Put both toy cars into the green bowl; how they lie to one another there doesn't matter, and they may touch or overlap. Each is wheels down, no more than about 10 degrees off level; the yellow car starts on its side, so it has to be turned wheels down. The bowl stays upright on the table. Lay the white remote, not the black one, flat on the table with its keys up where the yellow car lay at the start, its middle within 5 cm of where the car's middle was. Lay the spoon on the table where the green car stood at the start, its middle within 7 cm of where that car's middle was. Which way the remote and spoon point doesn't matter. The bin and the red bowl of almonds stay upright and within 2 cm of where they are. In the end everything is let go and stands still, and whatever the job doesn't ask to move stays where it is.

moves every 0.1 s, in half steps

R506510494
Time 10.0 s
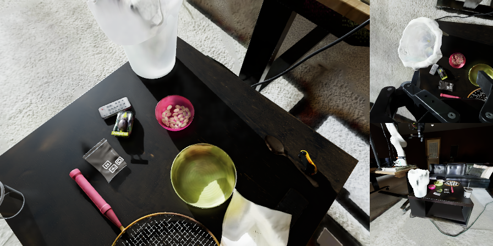C564 R502504374490597520579520442089e600416437

R512522488498502501500
R526544473498506501500
R536564458495508503500
R536564455494508501500
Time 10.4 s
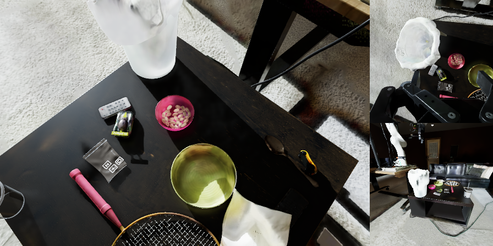C564 R505510371490597521578521441089e599416437

R540570453494510501500
R542570452494510501500
R544574449492512502500
R536558458492510502500
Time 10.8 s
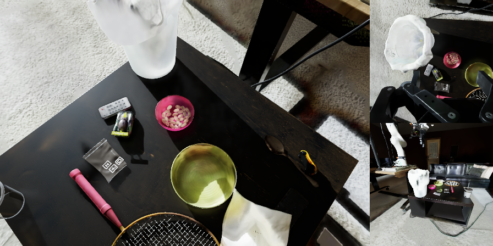C564 R510520365490598519576520438089e598415435

R537560460491510501500
R539562459491512501500
R544570453491512501500
R537558460494510501500
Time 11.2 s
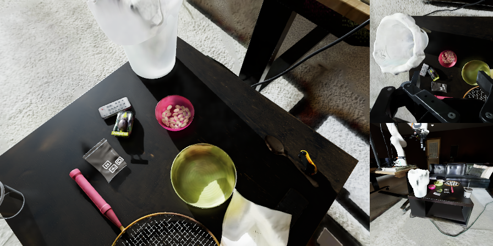C564 R515529361490598517573519435089e596415432

R540562458494510501500
R541564455493512500500
R545572450491512501500
R538558462493510500500
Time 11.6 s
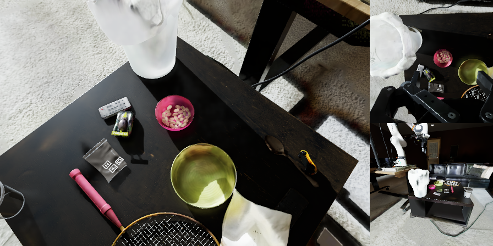C564 R521538355490598516571518432089e593414428

R540562461493510500500
R541564460493512500500
R547572454491512501500
R541558462494510501500
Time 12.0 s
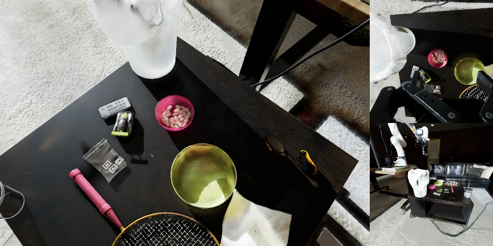C564 R526547350490599514568517429089e589414423

R542562461494510501500
R540564461494510501500
R544572456494512501500
R535560468496508500500
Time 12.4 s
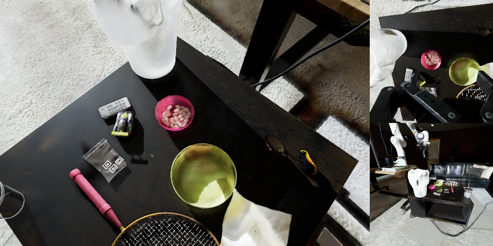C564 R532556345491599512565515425089e584415417

R536564467497508502500
R535566465495508503500
R540572458493510504500
R534558466495508503500
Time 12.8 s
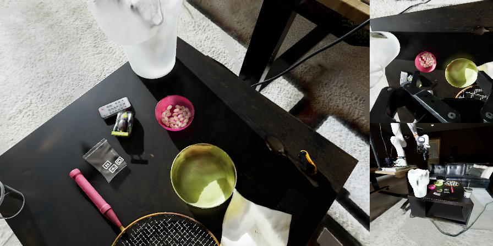C564 R537565340491599510562514423089e578416410

R538562466495508503500
R538566462495508503500
R543572454494510501500
R537558460496508500500
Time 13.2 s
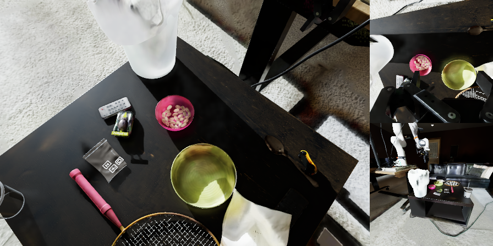C564 R543574337490599509559513420089e572419403

R537562457495508499500
R536566455494508501500
R541574451492510502500
R533560462494508501500
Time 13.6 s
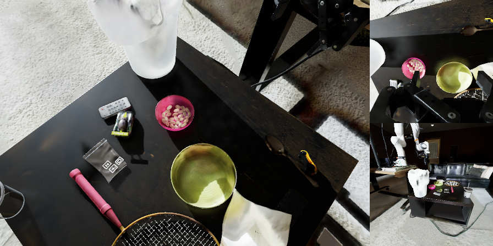C564 R549583332490599507556512418089e566423394

R537564460496508500500
R536566458496508500500
R540574453494510501500
R533560462494508501500
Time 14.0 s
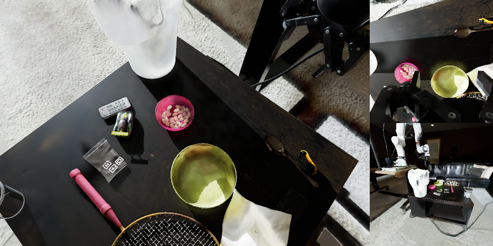C564 R555592327490599506553511416089e564429384

R536564463494508501500
R538568462494508501500
R542574457492510502500
R534560464494508501500
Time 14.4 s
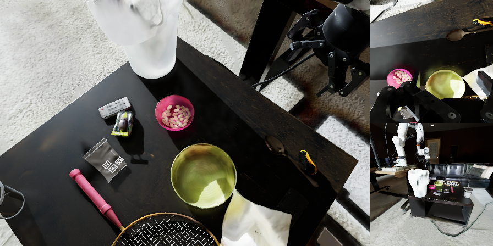C564 R561601323489599505549509414089e565436374

R537564464494508501500
R538566462494508501500
R541572460491508501500
R534560466494506501500
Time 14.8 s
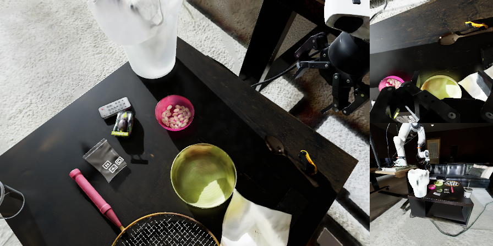C564 R567610319489599503546508412089e569444365

R538564466494506501500
R539568463494508501500
R543574459491510501500
R534558466494508501500
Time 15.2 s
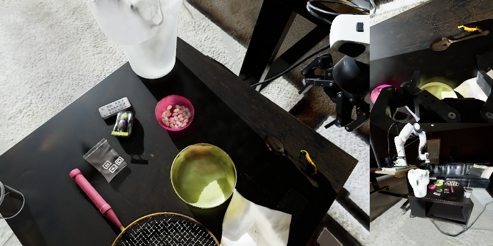C564 R573620315489599502543506410089e574452358

R536564467494506501500
R540566465494506501500
R545572462493508500500
R534556471494508501500
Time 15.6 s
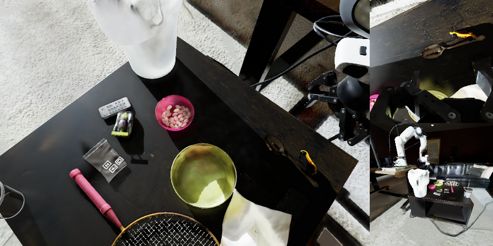C564 R579629311488599500540505409089e581461352

R537562469494508501500
R538564466494510501500
R536558467493508500500
R536558467493510500500
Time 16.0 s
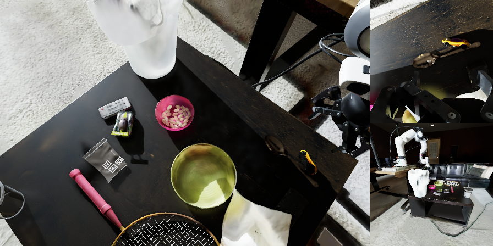C564 R584637307487599499538504407089e586470348

R532552472493508500500
R529546474495508499500
R520534479496508500500
R517528481496508500500
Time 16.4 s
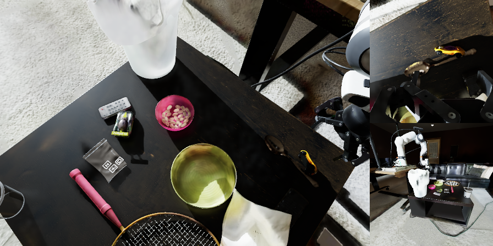C564 R588644305487599498536502407089e591477346

R516522484496508500500
R514518485496506500500
R514518487497506499500
R512516488497506499500
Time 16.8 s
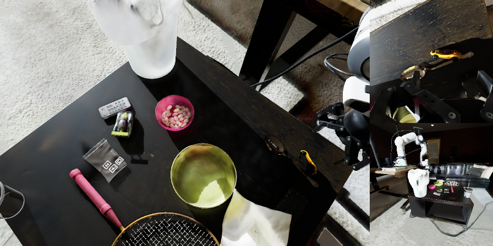C564 R590647303487599497535502406089e592480346

R510516489497506499500
R513516490497506499500
R512512493497506499500
R510508494497506499500
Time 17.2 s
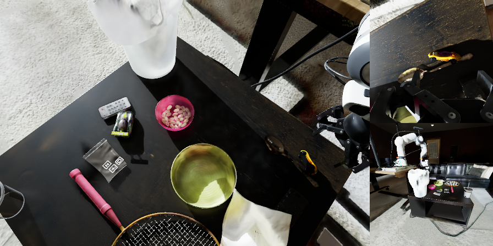C564 R591649302487599496534501406089e593482345

R509504495497506499500
R506502494
R504500495
R502500496
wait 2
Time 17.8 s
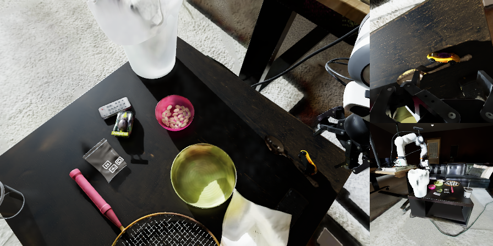C564 R591649302487599496534501406089e593482345

hold
hold
hold
hold
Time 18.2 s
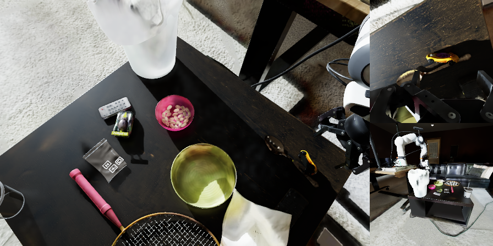C564 R592649302487599496532500405089e594483345

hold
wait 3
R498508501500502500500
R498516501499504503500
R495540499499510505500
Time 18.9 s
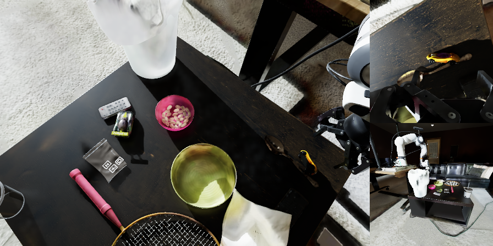C564 R591650302486599496530500405089e595484345

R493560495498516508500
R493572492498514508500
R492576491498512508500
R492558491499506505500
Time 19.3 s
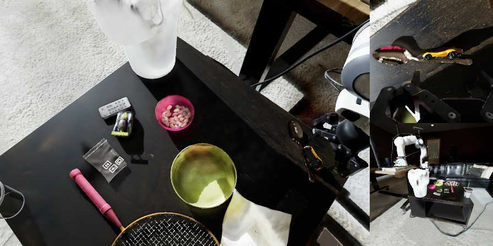C564 R591659302483598496523500403089e598491345

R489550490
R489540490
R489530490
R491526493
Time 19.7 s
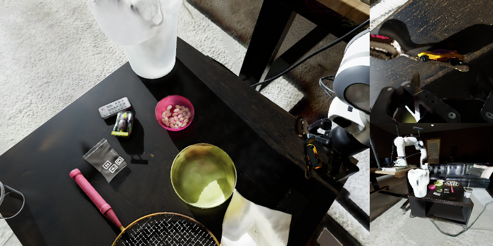C564 R590664301482598496523500403089e599498345

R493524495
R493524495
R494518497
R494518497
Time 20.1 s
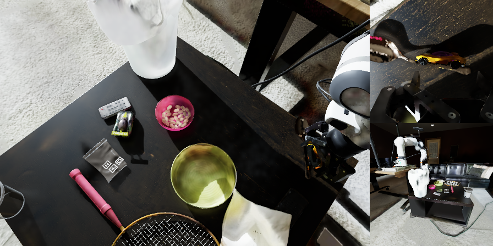C564 R589667301482598495523500403089e599501345

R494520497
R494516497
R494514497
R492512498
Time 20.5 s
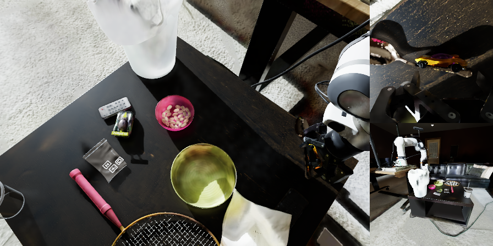C564 R589669301482598495523499403089e599503345

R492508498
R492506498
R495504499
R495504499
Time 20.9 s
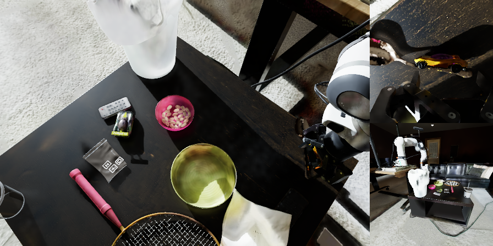C564 R589670301482598495523499403089e599503345

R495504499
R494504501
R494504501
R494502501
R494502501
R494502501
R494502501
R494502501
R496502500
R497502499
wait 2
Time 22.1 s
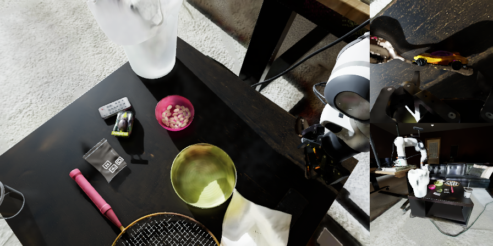C564 R588670300482598495522499402089e598504345

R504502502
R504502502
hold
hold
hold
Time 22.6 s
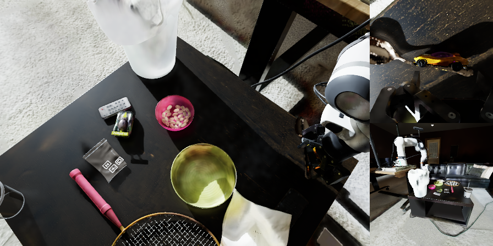C564 R588670300481598496522500402089e598504345

R504494502501500502500e499492498
R509476511502506503500e503472498
R516450519502510508500e509444499
R520420526501516513500e513414499
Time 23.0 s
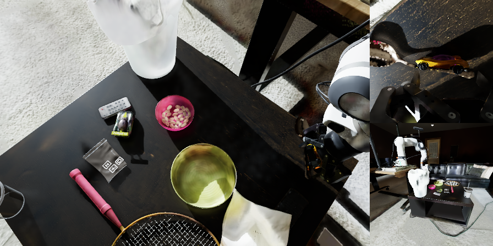C564 R589669301480598497520501402089e598502345

R517394529498518517500e515388503
R512384532496518516500e517378506
R506398534495514515500e516392507
R500424532497510511500e514420508
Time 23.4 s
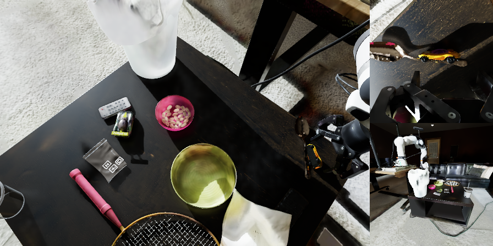C564 R592658302474596497513500401089e599492345

R497450530500506507500
R496470525
R496478521
R498480517
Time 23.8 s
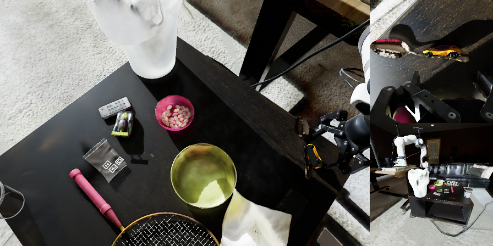C564 R592656304472596498512501401089e599488345

R499480514
R499480514
R499480514
R499480514
R499480514
R499480514
R500480512
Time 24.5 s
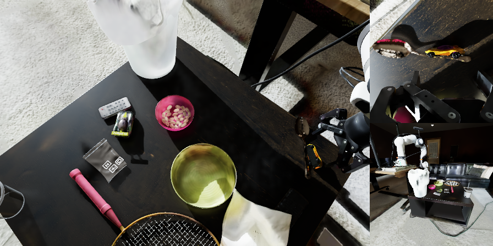C564 R592656305472596498512501401089e599488345

R500480507
R497484502
R496490500
R495494499
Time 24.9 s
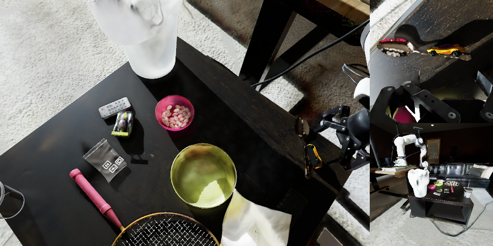C564 R592654306472596498511501401089e599486346

R495496499
R495498499
R495498499
R495498499
R496498498
R496496498
R496496498
R496496498
R496498498
R496498498
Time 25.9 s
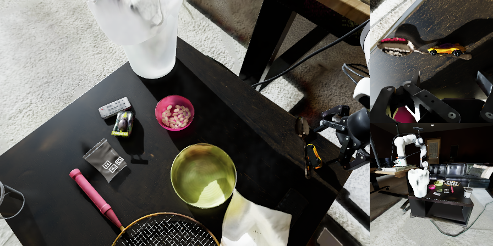C564 R592654306471596498511501401089e600486346

R496498498
hold
hold
hold
hold
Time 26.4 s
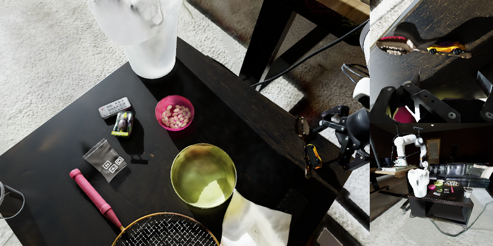C564 R591653306471596497511500401089e600486346

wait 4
R505508501
R510514501
R521534500
R528554500e541556504
R530572499e546574503
R526584494
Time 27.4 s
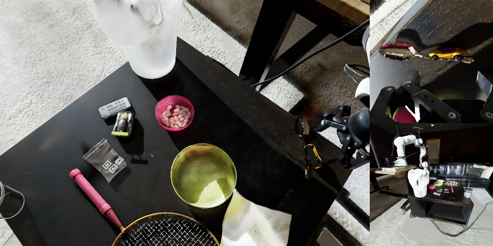C564 R594656307470595498509501400089e604488346

R523580489
R514576485
R505566485e517572506
R500560484e517564506
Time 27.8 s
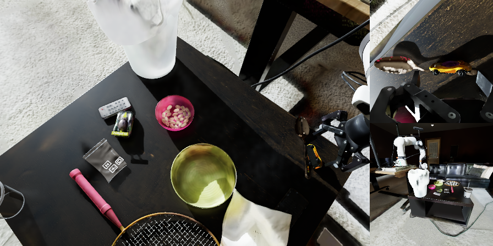C564 R596663307469595498509501400089e607495347

R501548486
R505546488
R507544489
R506546490
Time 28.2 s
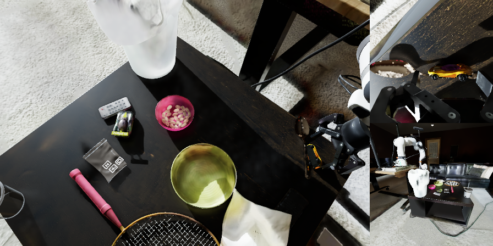C564 R595666307469595497509500400089e609499347

R501544490
R499542491e510546506
R500538493e511542507
R502534492
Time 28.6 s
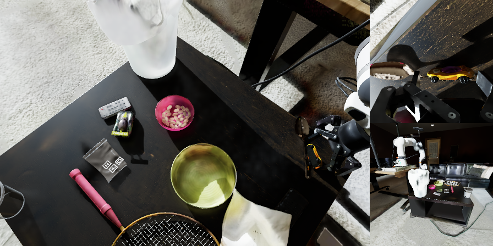C564 R594668306470595498509501400089e610501347

R505532493
R507530491
R505528493
R505528493
R505528493
R505528493
R506528494
R504528495
R504528495
R504528495
R504528495
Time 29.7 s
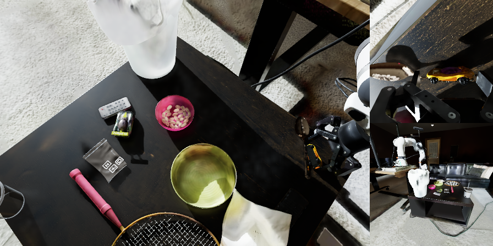C564 R595668306469595497509500400089e611502348

R506528494
R504526495
R504520495
R501512495
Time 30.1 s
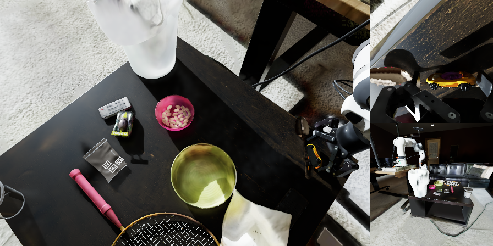C564 R595671306470596497510500401089e611504348

R501508495
R501506495
R502506496
R502506496
R502506496
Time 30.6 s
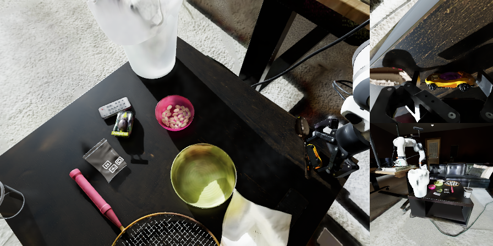C564 R595671306471596497510500401089e611504348

R502506499
R502506499
R502506499
R502504499
R502504499
R502504499
R502504499
R502504499
R502504499
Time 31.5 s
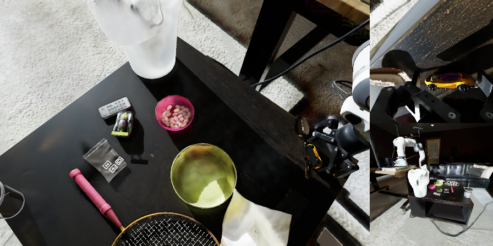C564 R595671306471596497511500401089e611504348

R502504499
hold
hold
hold
